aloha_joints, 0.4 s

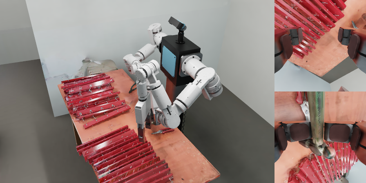R joints 165 -115 13 66 -112 71 -88, 290 274 66, 5 51 -86, 9 85 51, 0. L joints -148 -74 113 -107 -70 148 -22, 436 430 204, -9 -2 -100, -67 -73 7, 102. Camera 871 1474 1298, -28 -78 -56, -94 34 0
[-2.589, -1.286, 1.979, -1.868, -1.223, 2.584, -0.389, 1.00, 2.874, -2.012, 0.222, 1.159, -1.963, 1.239, -1.534, 0.00]

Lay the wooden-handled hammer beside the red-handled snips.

[-2.589, -1.286, 1.979, -1.868, -1.223, 2.584, -0.389, 1.00, 2.889, -2.015, 0.160, 1.156, -1.955, 1.135, -1.480, 0.00]
